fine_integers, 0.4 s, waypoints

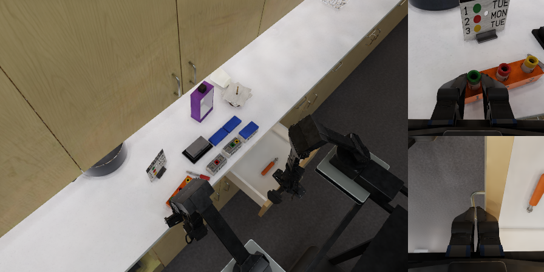R 107 -171 -52, -6 -31 -95, 100 -3 -5, 0. L 404 264 52, 89 -15 -42, -17 -99 0, 19. Camera 29 487 1264, 35 -37 -86, -71 -70 1
10655,-17133,-5183,20909,20560,-3880,0,40450,26417,5156,25682,-2125,16318,1940

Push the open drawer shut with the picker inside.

15334,-16811,-6193,26339,16014,-2177,0,40330,26543,4708,25685,-2154,16346,728
